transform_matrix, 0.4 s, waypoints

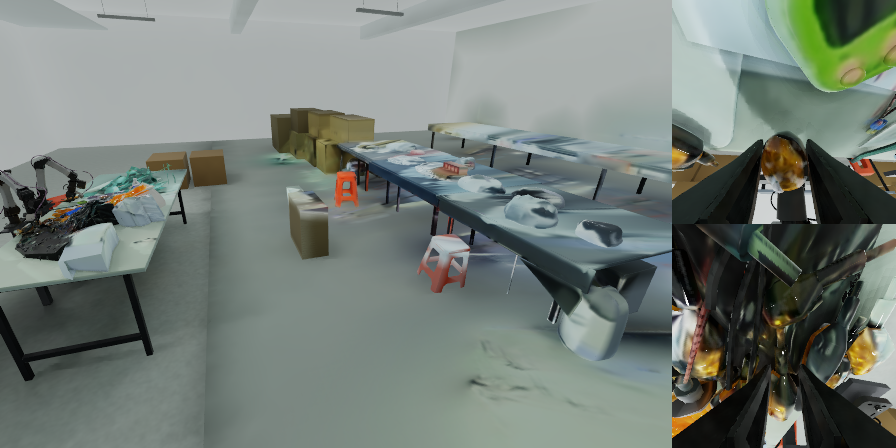R 208 -390 62, -7 5 -100, -95 -30 5, 28. L 194 275 34, -35 -5 -94, 15 -99 0, 43. Camera 1726 -3287 1052, 27 88 -39, 95 -30 0
right matrix: 0.296 -0.953 -0.066 0.208 -0.953 -0.299 0.045 -0.390 -0.063 0.050 -0.997 0.062; gripper: 0.028
left matrix: 0.926 0.151 -0.347 0.194 0.142 -0.989 -0.051 0.275 -0.351 -0.002 -0.936 0.034; gripper: 0.043

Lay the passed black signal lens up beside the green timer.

right matrix: 0.305 -0.950 -0.072 0.212 -0.950 -0.309 0.049 -0.392 -0.069 0.054 -0.996 0.042; gripper: 0.027
left matrix: 0.916 0.161 -0.367 0.193 0.148 -0.987 -0.063 0.274 -0.373 0.003 -0.928 0.014; gripper: 0.000
